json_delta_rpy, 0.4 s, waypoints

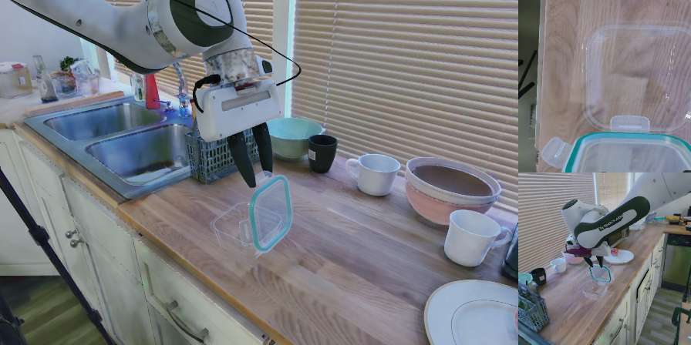R 546 -90 178, -3 -36 -93, 99 11 -7, 50. Camera 134 -432 465, 68 56 -47, 64 -77 1

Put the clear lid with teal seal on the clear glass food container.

{"arm": {"position": {"x": -4.4, "y": 62.8, "z": -19.7}, "rotation": {"roll": -12.6, "pitch": -2.4, "yaw": 0.3}, "grip": 0.56}}
